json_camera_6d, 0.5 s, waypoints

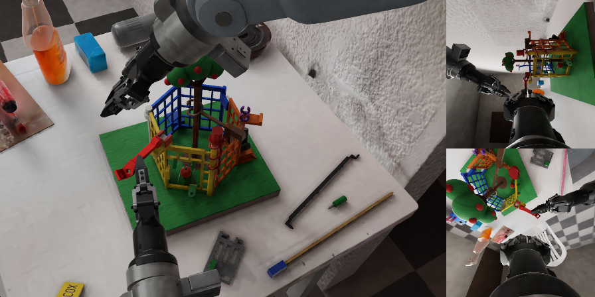R -180 -65 718, -64 40 66, -13 79 -60, 23. L -136 22 755, -20 -80 56, -7 58 81, 8. Camera 845, 8 -58 -81
{"right": {"position": [-0.180, -0.065, 0.718], "rotation": [0.761, 0.470, 0.447, -0.130, 0.786, -0.605], "gripper": 0.023}, "left": {"position": [-0.136, 0.022, 0.755], "rotation": [0.977, -0.119, 0.175, -0.074, 0.583, 0.809], "gripper": 0.008}}

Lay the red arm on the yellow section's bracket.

{"right": {"position": [-0.180, -0.065, 0.718], "rotation": [0.760, 0.471, 0.447, -0.130, 0.785, -0.606], "gripper": 0.024}, "left": {"position": [-0.136, 0.025, 0.759], "rotation": [0.977, -0.117, 0.177, -0.077, 0.581, 0.810], "gripper": 0.000}}
